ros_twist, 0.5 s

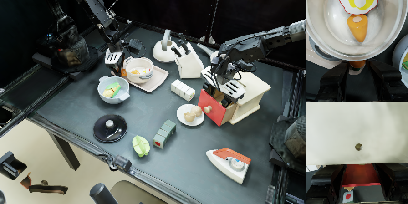R 17 -175 64, 12 -9 -99, -46 -89 2, 46. L 30 246 22, 6 -15 -99, -93 -38 0, 32. Camera -530 -223 631, 58 32 -75, 48 -88 0

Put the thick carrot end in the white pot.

right_twist: {linear: {x: 0.011, y: -0.004, z: 0.081}, angular: {x: 0.00, y: 0.00, z: 0.00}}
right_gripper: {position: 0.046}
left_twist: {linear: {x: -0.033, y: 0.028, z: 0.057}, angular: {x: 0.00, y: 0.00, z: 0.11}}
left_gripper: {position: 0.017}
